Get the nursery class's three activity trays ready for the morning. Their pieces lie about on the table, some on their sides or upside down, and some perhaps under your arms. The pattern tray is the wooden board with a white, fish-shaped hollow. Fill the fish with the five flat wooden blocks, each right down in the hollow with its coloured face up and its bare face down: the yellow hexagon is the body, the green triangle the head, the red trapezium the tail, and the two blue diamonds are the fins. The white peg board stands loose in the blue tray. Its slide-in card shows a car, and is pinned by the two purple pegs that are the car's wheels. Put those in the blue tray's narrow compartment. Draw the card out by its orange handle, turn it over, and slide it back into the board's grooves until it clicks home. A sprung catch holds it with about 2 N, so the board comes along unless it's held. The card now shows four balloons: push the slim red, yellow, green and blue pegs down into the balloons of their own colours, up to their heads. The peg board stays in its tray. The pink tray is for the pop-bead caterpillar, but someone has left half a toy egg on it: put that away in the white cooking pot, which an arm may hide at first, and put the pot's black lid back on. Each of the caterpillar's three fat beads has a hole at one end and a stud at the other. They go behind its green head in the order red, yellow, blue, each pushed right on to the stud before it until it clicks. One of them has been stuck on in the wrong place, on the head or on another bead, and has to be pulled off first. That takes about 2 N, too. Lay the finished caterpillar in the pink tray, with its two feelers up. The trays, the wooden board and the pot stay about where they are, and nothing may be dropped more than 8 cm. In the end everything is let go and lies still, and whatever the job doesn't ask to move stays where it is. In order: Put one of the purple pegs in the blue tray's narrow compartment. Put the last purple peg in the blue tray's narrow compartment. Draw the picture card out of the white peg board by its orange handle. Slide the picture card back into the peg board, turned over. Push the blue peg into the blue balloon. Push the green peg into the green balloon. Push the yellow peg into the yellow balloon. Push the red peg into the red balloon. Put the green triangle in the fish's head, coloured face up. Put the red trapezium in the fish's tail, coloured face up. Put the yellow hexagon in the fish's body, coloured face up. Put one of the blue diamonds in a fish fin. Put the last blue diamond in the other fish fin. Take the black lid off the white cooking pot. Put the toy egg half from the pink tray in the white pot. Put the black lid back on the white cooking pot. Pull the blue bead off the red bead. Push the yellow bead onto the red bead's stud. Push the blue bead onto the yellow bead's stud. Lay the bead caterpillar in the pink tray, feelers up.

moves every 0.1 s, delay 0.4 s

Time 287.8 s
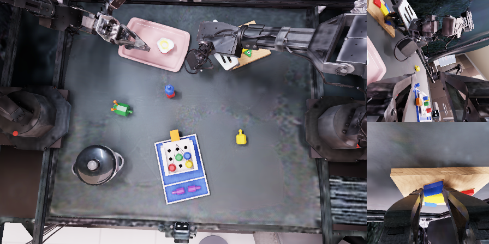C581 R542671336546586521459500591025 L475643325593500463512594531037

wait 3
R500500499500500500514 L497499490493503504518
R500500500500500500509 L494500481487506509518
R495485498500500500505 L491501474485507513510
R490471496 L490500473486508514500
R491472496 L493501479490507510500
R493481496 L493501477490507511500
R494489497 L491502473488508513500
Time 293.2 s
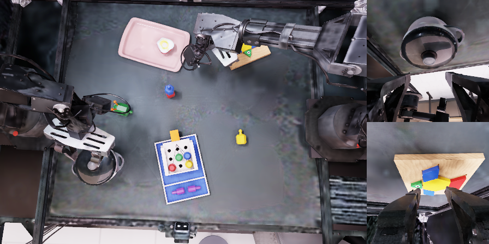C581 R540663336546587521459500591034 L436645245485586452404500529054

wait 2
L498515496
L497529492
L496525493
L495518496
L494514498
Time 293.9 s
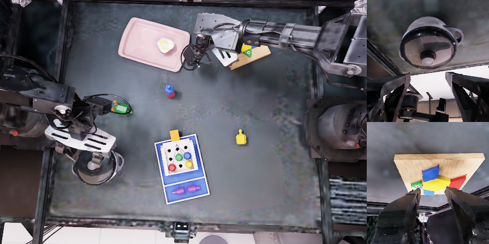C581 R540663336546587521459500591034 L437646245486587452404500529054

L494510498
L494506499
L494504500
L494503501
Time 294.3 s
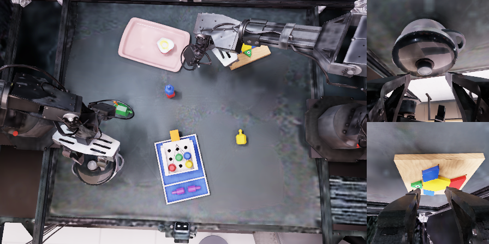C581 R540663336546587521459500591034 L438652243486587452404500528054

L494503500
L494503501
L496502500500500501492
L498501500500500501492
L499500500500500500484
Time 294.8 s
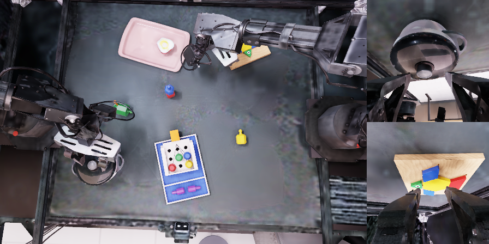C581 R540663336546587521459500591034 L437654242486587452404500528054

L499500501500500500484
L500500500500500500484
L501499500500500500484
L501499500500500500484
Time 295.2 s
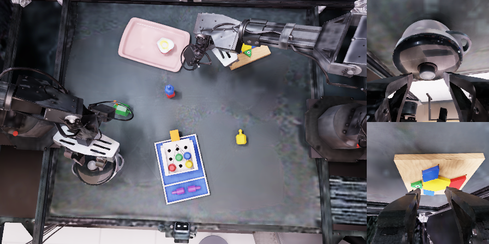C581 R540663336546587521459500591034 L436654243485587452404499528045

L501499500500500500485
L500499500500500500492
L501499500500500500492
L502484501500500499492
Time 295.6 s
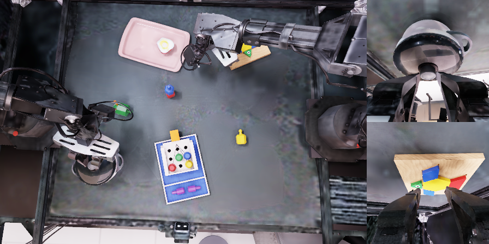C581 R540663336546587521459500591034 L436654243485587452404499528025

L502468501
L506454499499499491490
L507450497498500485490
L512450492497501480490
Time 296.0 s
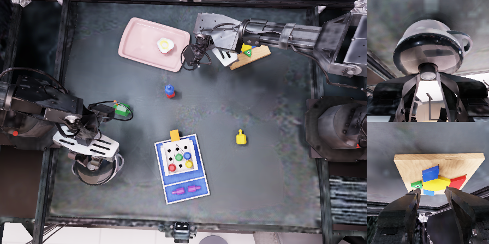C581 R540663336546587521459500591034 L436654243485586452404499529025

L515452486496501479490
L522473479497501488490
L527493473498501496490
L529506471498501501490
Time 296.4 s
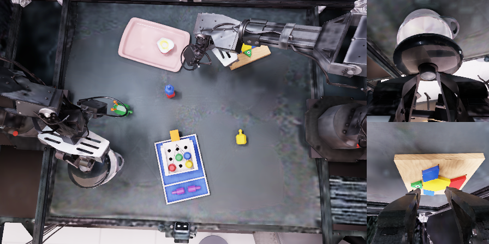C581 R540663336546587520459500591034 L437640242494587451405509529025

L530512471499501502490
L530515472499499503490
L530517472499499503490
L528520473499499504490
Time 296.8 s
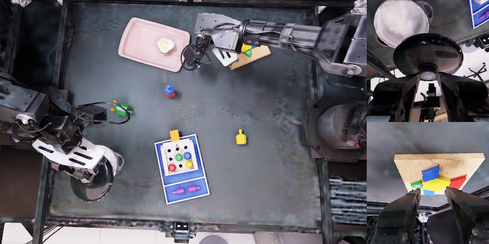C581 R540663336546587520459500591034 L443633235503585448407521530025

L526523475500498504490
L525525477501498504490
L520529481501498505490
L515534486502499507490
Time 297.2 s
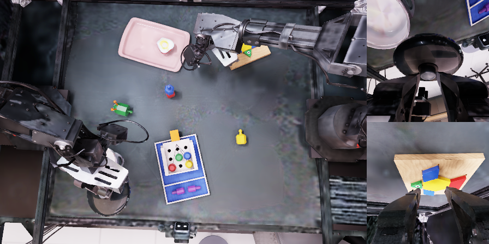C581 R540663336546587520459500591034 L452639226498585448406517530025

L511533489502499507490
L508522492502499505490
L507516494
L505515496500499501490
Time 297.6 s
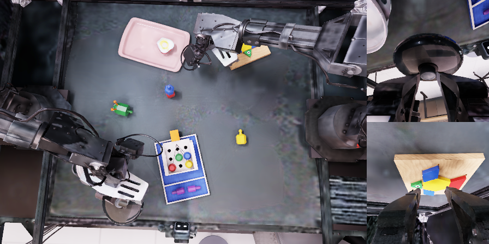C581 R540663336546587521459500591034 L459650219493586449405509529025

L505515497
L504513497500500500490
L503510497
L503507498500501500490
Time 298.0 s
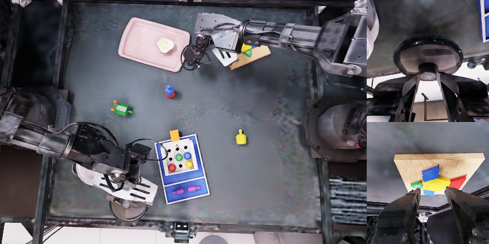C581 R540663336546587521459500591034 L460660217487586452404501528025

L502506498
L502504497
L503503498
L503503498500500499490
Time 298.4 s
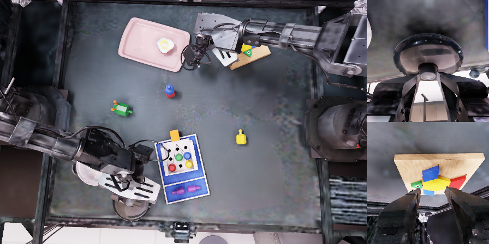C581 R540663336546587521459500591034 L461665216486587452404500528025

L503502498
L503501498
L503499498
L504497498
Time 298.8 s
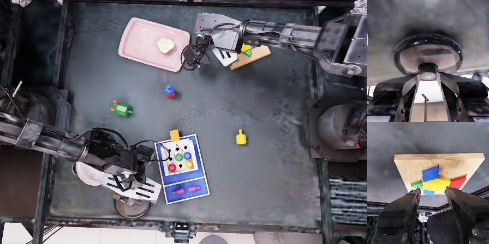C581 R540663336546587521459500591034 L461668216485587452404499528025

L503498497
L503498497
L503498497
L503497497
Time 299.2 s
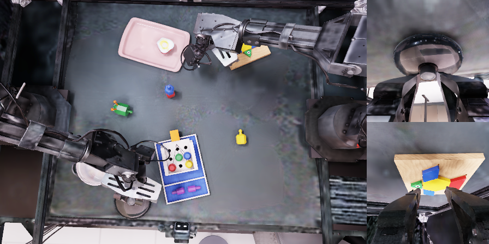C581 R540663336546587520459500591034 L461669216484587453404498528025

L501498499
hold
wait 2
R504487503497504505500 L500499500500500500514
R508472507494507510500 L500499500500500500508
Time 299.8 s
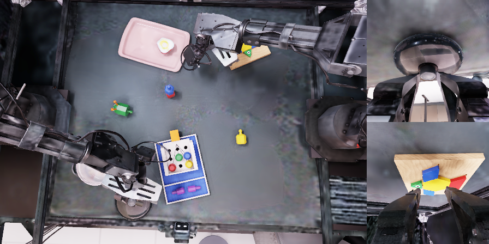C581 R540663336546587520459500591034 L461669216485587453404499528025

R510469509494507511500 L501499501500500500505
R513464511493508513500 L503484505
R513459509492507516500 L507469509
R513452510492508520500 L509459524500503492536
R514450512492508521500 L510458539500506486536
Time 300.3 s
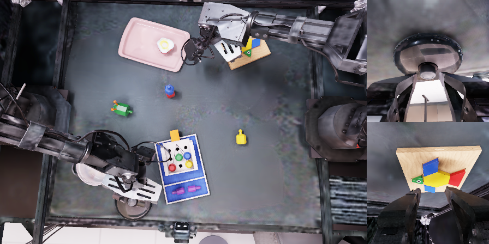C581 R541658336540590515462501593034 L461669216485587452404499529034

R513455510494506519500 L510466545501507484523
R511459510497505517500 L505478544502507487505
R507461509499504516500 L504484540503507489500
R502475506499502510500 L503491541504507491500
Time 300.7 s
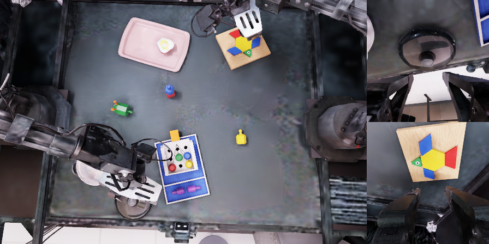C581 R545643340522598504470502596034 L463659219488587453406505533054

R499488504500501505500 L503495544505508492500
R496497502 L503497545505508492500
R494498501 L504499545506509493500
R495499501 L504500546507509493500
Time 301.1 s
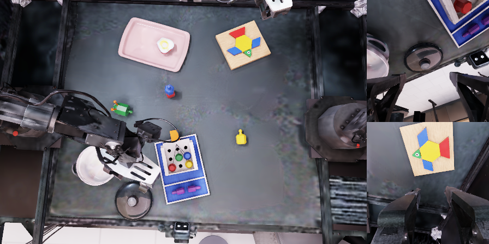C581 R550629343503600500476501597034 L467650233499589454412521542068

R495500501 L505499546507509493500
R496499501 L503499531504505496500
R497499501 L504499531504505496500
R498500501 L506498536506508495500
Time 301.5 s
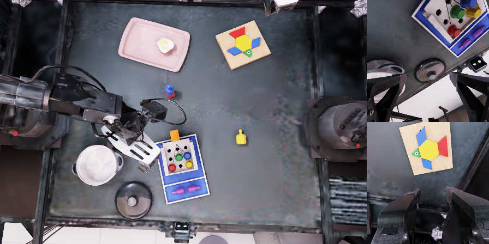C581 R551627343501600500477501597034 L469648247504591460420527554068

R498502500 L508498544507510494500
L506498532505506495500
R499503499 L506499531505506496500
L506499536506508496500
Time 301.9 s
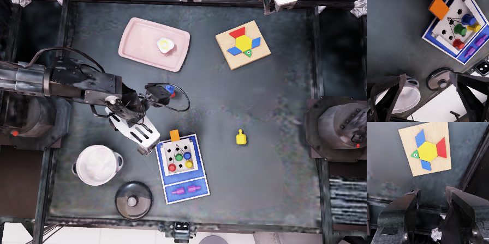C581 R550627344500600500477500597034 L470648259505593465428528563068

L507499544507509496500
L507500547507510497500
L507501547508510497500
L507502546508511497500
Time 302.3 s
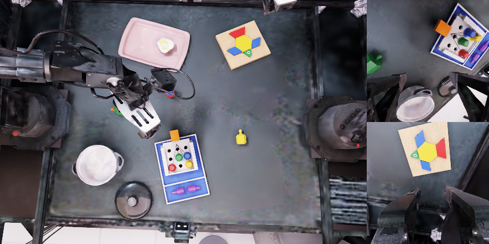C581 R550627344500600500477500597034 L472647270508595470437528573068

L507501545508511498500
L507501546508511499500
L506500544507511499500
L506501544507511499500
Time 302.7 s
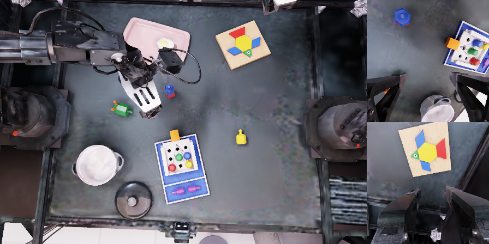C581 R550627344500600500477500597034 L475646284510597477450525583068

L506500546507512499500
L506501543507511500500
L506501543507511500500
L506502544508512501500
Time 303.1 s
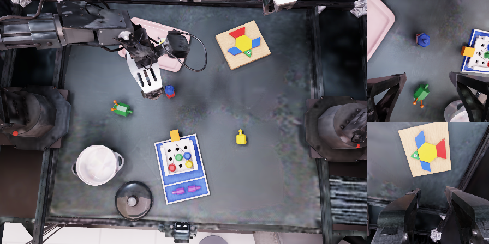C581 R550627344500600500477500597034 L478645298510598485464518592068

L505501543507510501500
L505507543506510502500
L505513542505509503500
L504515544504508504500
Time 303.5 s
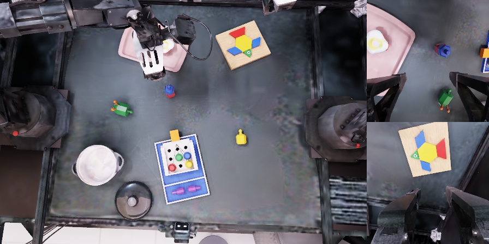C581 R550627344500600500477500597034 L480645312509599492480510597068

L504518540503506504500
L503519535502505504500
L502518529501503503500
L502514524501502502500
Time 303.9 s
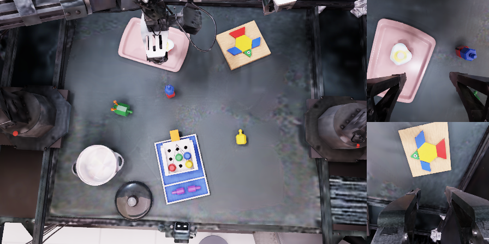C581 R550627344500600500477500597034 L482648325506600498494503600068

L501512520501502502500
L500509515
L499506510
L499506507
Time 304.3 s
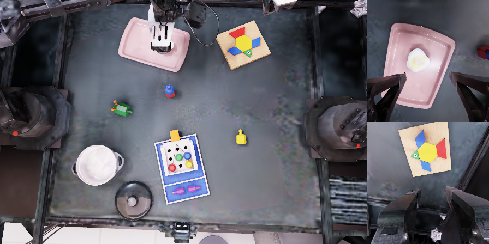C581 R550627344500600500477500597034 L484654335501600499501501600068

L499506506
L498508505
L498505506
L496508505
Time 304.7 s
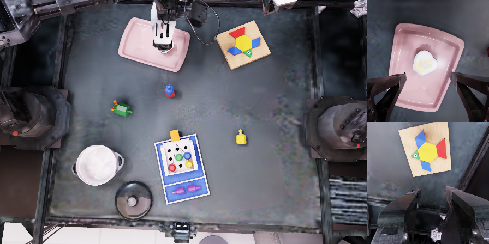C581 R550627344500600500477500597034 L485657339500600500503500600068

L496507504
L496507504
L495508504
L495510503
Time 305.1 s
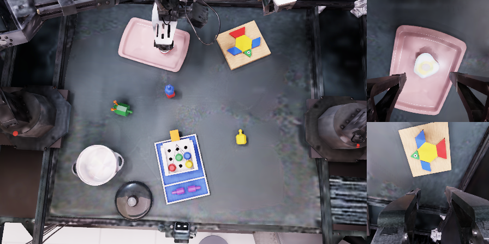C581 R550627344500600500477500597034 L485658339501600500503500600068

L495508503
L496506503
L495504503
L495504503
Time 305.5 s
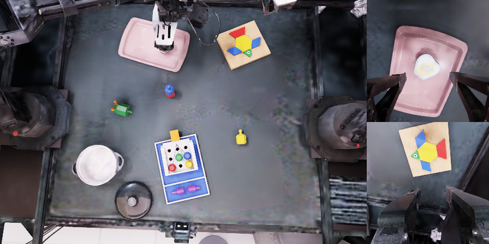C581 R550627344500600500477500597034 L486659339501600500503500600068

L495504503
L496504503
L497502502
hold
hold
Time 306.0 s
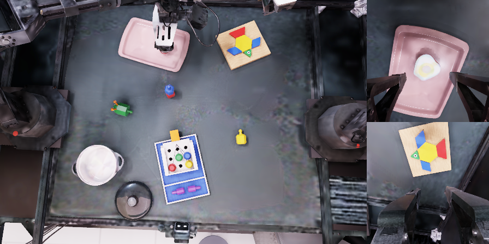C581 R550627344500600500477500597034 L485660339501600500503500600068

hold
hold
L500508500
L500518500
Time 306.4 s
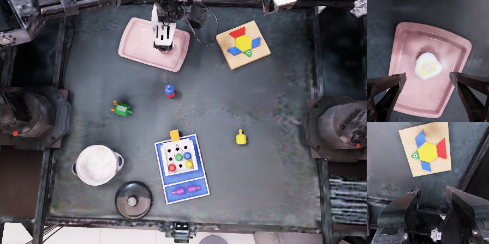C581 R550627344500600500477500597034 L484661340500600500502500600068

L500519500
L500515500
L500513499
L500511499
L500510500
L500508500
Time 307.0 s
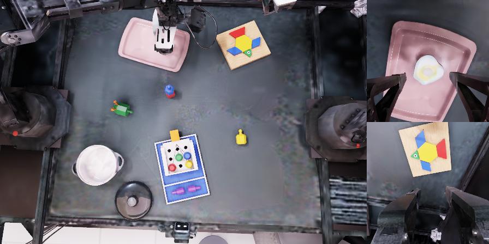C581 R550627344500600500477500597034 L484666340500600500502500600068

L500505500
L500503500
hold
hold
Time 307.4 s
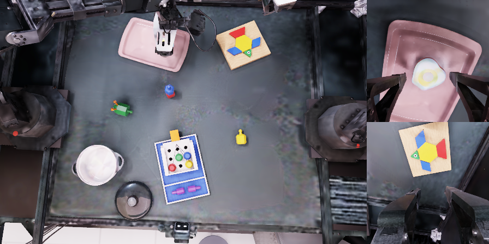C581 R550627344500600500477500597034 L484669340500600500502500600068

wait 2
L500500499500500501492
L500500500500500501492
L500499500500500500484
L501499500500500500484
L502498500500500500484
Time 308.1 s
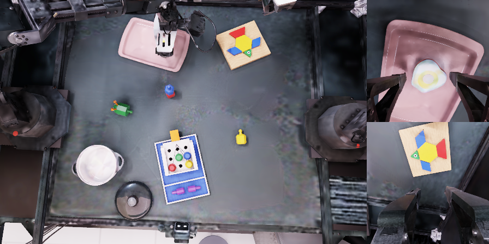C581 R550627344500600500477500597034 L484671340500600500502500600067

L502498500500500500484
L502499500500500500492
L502498501501501499492
L500482496501501499492
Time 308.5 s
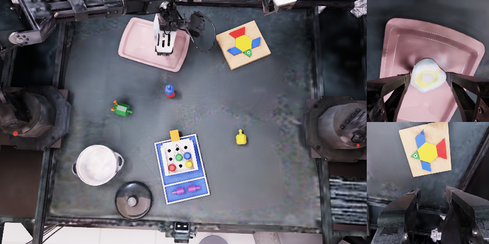C581 R550627344500600500477500597034 L484671340499600500502500600053

L499465491501502499490
L492453476501505498490
L487449463502508496490
L484461456502510496490
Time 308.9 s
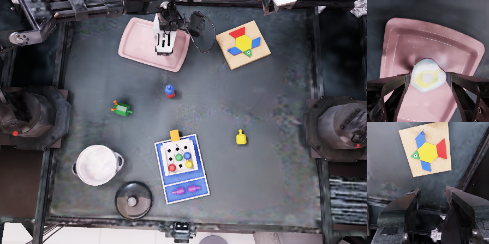C581 R550627344500600500477500597034 L484671340499600500502500600053

L482474456501510498490
L481482459500509499490
L486489472500507500490
L487492472500507500490
